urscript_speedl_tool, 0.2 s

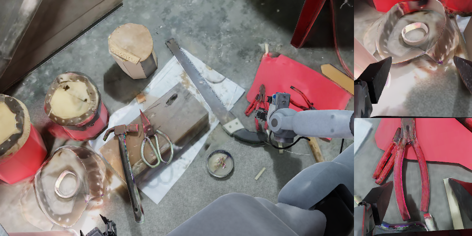R 349 1390 496, 4 91 42, 99 0 -11, 71. L -271 1255 80, -51 60 61, 77 0 64, 74. Camera 1452, 0 95 33, 100 0 0

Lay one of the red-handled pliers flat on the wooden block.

speedl(in_tool([0.001, 0.002, -0.001, 0.00, 0.00, 0.00]), a=5) # right
rq_move(75) # right
speedl(in_tool([0.000, 0.000, 0.000, 0.00, 0.00, 0.00]), a=5) # left
rq_move(67) # left
